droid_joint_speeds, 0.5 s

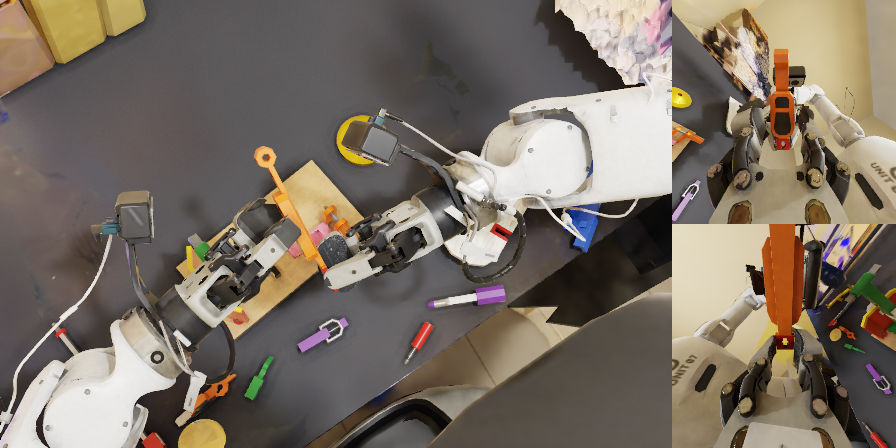R joints 1 -26 -24 -114 41 -36 16, 331 -31 287, 8 100 0, 50 -4 -86, 24. L joints 21 -39 -3 -102 -39 -36 -13, 391 -15 321, 15 -98 14, -49 5 87, 44. Camera 208 46 1001, 22 -15 -96, -56 -83 0

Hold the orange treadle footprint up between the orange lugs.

[0.00, 0.00, 0.00, 0.00, 0.00, 0.00, 0.00, 1.00, 0.02, -0.06, -0.04, 0.01, 0.02, 0.06, 0.01, 0.66]
